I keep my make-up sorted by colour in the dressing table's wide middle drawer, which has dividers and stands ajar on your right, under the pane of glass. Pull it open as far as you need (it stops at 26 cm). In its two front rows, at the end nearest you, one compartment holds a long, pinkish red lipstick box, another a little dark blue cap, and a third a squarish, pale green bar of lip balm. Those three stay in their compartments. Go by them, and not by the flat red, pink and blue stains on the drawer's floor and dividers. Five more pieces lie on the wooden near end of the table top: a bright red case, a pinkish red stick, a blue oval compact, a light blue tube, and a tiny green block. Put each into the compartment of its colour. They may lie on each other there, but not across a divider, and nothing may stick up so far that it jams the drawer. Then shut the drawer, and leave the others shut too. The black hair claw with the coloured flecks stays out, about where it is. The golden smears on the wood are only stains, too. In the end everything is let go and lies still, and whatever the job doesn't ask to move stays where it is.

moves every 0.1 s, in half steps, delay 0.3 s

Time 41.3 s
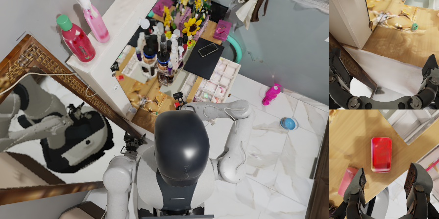C573 R525819355481587546593502535069e594712310 L446808303512525596599501488121e439744180

hold
hold
hold
hold
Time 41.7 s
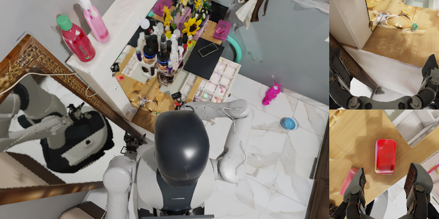C573 R523819356480587546592501538069e593712311 L446808303512525596599501488121e439744180

R499522507500504500500
R494544514500510500500
R491554511499508501500
R490548510
R493538510
R494530508
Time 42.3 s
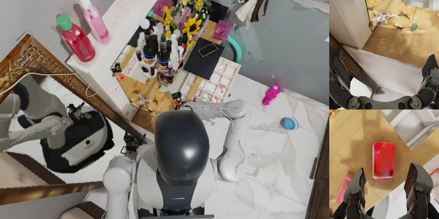C573 R524823357482587547594501535069e591715311 L446808303512525596599501488121e439744180

R496518501500500500460
R499506499500500500460
R499502499500500500460
R500500500500502500460
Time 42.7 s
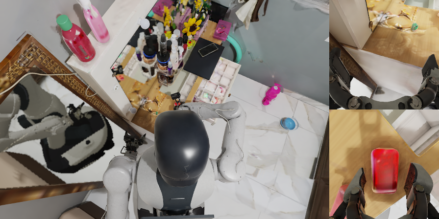C573 R522831360482587546594501534063e587721311 L446808303512525596599501488121e439744180

R500500500500500500460
R499500499500500500460
R501478493
R504456487
